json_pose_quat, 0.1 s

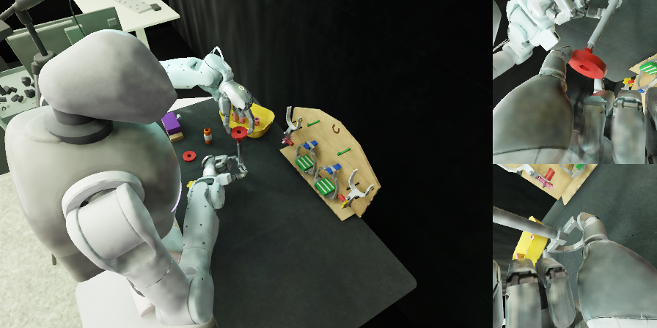R 407 38 99, 100 1 -7, 0 -100 -9, 64, tips -58 -60 202, -56 -139 201, -27 -79 96, -7 -82 91, 12 -87 82. L 420 63 247, -25 -41 -88, 83 -55 2, 54, tips -56 64 197, -56 130 198, -26 79 97, -7 82 92, 11 86 82. Camera 86 -554 926, 32 54 -78, 86 -51 0
{"right": {"position": [0.407, 0.038, 0.099], "rotation": [0.033, -0.731, 0.029, -0.681], "gripper": 0.064, "thumb": [-0.058, -0.060, 0.202], "index": [-0.056, -0.139, 0.201], "middle": [-0.027, -0.079, 0.096], "ring": [-0.007, -0.082, 0.091], "little": [0.012, -0.087, 0.082]}, "left": {"position": [0.420, 0.063, 0.247], "rotation": [0.125, 0.855, 0.456, -0.212], "gripper": 0.054, "thumb": [-0.056, 0.064, 0.197], "index": [-0.056, 0.130, 0.198], "middle": [-0.026, 0.079, 0.097], "ring": [-0.007, 0.082, 0.092], "little": [0.011, 0.086, 0.082]}}

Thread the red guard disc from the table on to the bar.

{"right": {"gripper": 0.021, "thumb": [-0.058, -0.059, 0.202], "index": [-0.056, -0.138, 0.201]}, "left": {"position": [0.419, 0.060, 0.246], "rotation": [0.123, 0.859, 0.450, -0.213], "gripper": 0.010}}
